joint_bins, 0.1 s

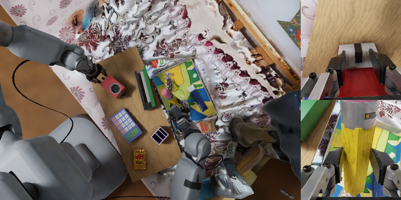R joints -11 45 -30 86 14 -18 -55, 547 -69 194, 23 60 -77, 97 -3 26, 36. L joints 117 40 -41 -115 117 -15 -16, 345 241 144, 7 -30 -95, 98 21 0, 34. Camera 438 -45 1390, 2 5 -100, 78 -63 -1

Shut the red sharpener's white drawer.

128 128 128 128 128 128 128 0 130 129 127 128 127 128 129 85
